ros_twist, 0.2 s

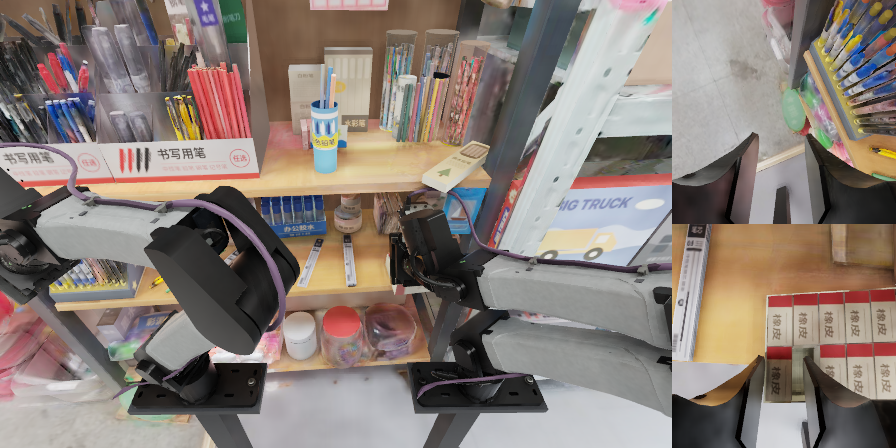R 227 -140 53, 84 11 -53, 11 -99 -3, 31. L 92 484 166, 27 77 -58, 94 -34 0, 38. Camera -252 -4 561, 78 1 -63, 0 -100 -1

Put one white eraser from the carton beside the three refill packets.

right_twist: {linear: {x: -0.002, y: 0.004, z: -0.007}, angular: {x: 0.00, y: 0.05, z: 0.04}}
right_gripper: {position: 0.031}
left_twist: {linear: {x: 0.000, y: 0.000, z: 0.000}, angular: {x: 0.00, y: 0.00, z: 0.00}}
left_gripper: {position: 0.038}
